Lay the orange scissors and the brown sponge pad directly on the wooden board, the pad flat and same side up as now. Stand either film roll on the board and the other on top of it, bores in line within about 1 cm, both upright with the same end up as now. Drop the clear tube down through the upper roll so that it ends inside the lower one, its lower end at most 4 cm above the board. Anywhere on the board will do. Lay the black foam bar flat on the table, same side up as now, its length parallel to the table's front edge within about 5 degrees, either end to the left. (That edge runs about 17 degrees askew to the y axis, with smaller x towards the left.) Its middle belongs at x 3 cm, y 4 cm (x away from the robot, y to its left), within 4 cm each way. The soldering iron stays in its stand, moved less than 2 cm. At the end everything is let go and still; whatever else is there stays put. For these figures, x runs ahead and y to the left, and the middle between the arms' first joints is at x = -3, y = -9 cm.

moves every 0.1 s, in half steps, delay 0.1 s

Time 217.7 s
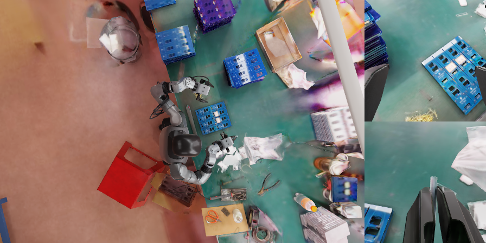C587 R559975236580543542546500411005e508965177 L521945294574560468461499408082e449932299

R500478498506500487496
R502488498
R501496496
R502496498
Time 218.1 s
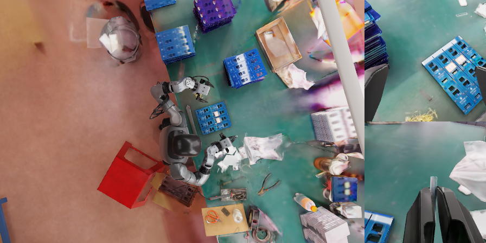C587 R558972236582536544547500412005e506965176 L521945294574560468461499408082e449932299

R502498498
R503498495
R502498498
hold
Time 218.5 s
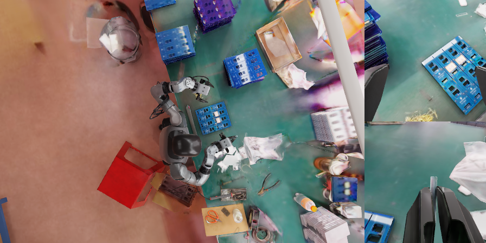C587 R558972236583535544547500412005e506965174 L521945294574560468461499408082e449932299

R502498498
hold
R518502473500510502496e497498490
R556510403500538502496e487494470
R596516302500576502496e476488445
R607510203500610498496e462478425
R569498283501578496496e474482449
